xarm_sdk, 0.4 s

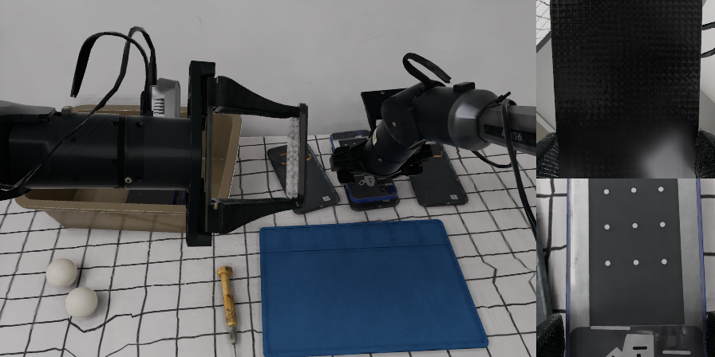R 515 -132 39, 44 6 -90, 12 -99 0, 74. L 292 10 291, 15 -96 -22, 71 -5 70, 69. Camera 17 20 554, 69 1 -72, -1 -100 -2
right.set_servo_cartesian([515.1, -132.1, 38.7, -179.8, -26.2, 6.9])
right.set_gripper_position(627)
left.set_servo_cartesian([291.6, 10.2, 290.8, 107.2, 42.9, 20.8])
left.set_gripper_position(591)

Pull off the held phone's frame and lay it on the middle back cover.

right.set_servo_cartesian([512.5, -136.6, 28.1, -180.0, -25.4, 6.6])
right.set_gripper_position(278)
left.set_servo_cartesian([291.6, 10.2, 290.8, 107.3, 42.9, 20.9])
left.set_gripper_position(245)
